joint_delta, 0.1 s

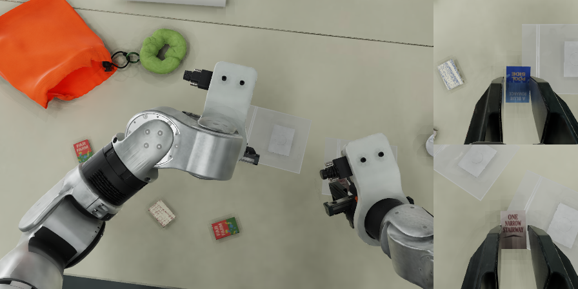R joints -23 -45 6 -25 61 76 -7, 294 -131 42, 55 36 -75, 53 -85 -2, 20. L joints -52 16 -27 4 -108 55 91, 334 27 50, 50 -1 -86, -5 -100 -2, 20. Camera 65 -17 689, 36 8 -93, 22 -98 0

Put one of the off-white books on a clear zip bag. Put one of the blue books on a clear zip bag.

R538549401497547541389488 L439458454580482447504488
